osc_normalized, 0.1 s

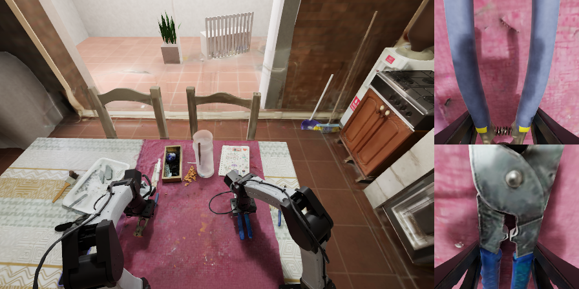R 303 -88 16, -2 -2 -100, 11 -99 2, 51. L 296 332 69, 6 2 -100, -15 -99 -3, 54. Camera -47 29 855, 68 -2 -73, -4 -100 -1

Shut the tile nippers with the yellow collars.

[0.000, 0.000, 0.000, 0.000, 0.000, 0.000, 0.80, 0.000, 0.000, 0.000, 0.000, 0.000, 0.000, 0.73]
